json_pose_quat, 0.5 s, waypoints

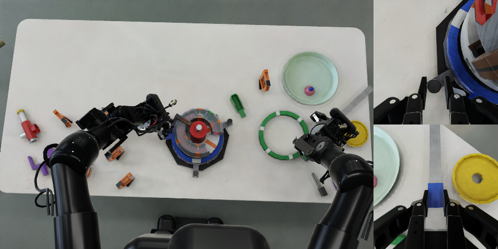R 451 -430 41, 43 -45 -78, -73 -69 0, 24. L 438 109 47, 25 -43 -87, -87 -50 0, 27. Camera 140 29 1358, 21 1 -98, 5 -100 0
{"right": {"position": [0.451, -0.430, 0.041], "rotation": [0.131, 0.867, -0.372, 0.303], "gripper": 0.024}, "left": {"position": [0.438, 0.109, 0.047], "rotation": [0.129, 0.837, -0.483, 0.222], "gripper": 0.027}}

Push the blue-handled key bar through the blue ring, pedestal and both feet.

{"right": {"position": [0.456, -0.434, 0.063], "rotation": [0.132, 0.874, -0.350, 0.309], "gripper": 0.000}, "left": {"position": [0.427, 0.122, 0.081], "rotation": [0.132, 0.822, -0.510, 0.215], "gripper": 0.028}}
